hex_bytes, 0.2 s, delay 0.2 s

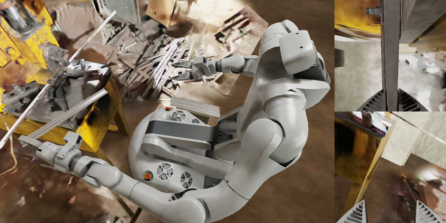R 36 693 748, -89 38 26, 9 -40 91, 69. L -553 631 302, -93 0 37, 0 100 -1, 14. Camera 656, 0 82 57, 100 0 0

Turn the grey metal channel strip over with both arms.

A1385595270A8A957D78797967E72F80286480CFFF
